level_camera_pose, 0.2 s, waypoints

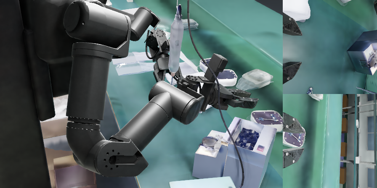R 353 599 961, 88 30 36, 38 0 -92, 34. L 129 688 1119, 29 68 -68, -92 0 -40, 59. Camera 754, 0 51 86, 100 0 0
R588650490588530536538500408034 L532672530529568432408500460059

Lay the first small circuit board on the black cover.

L526673523521568430404500472058
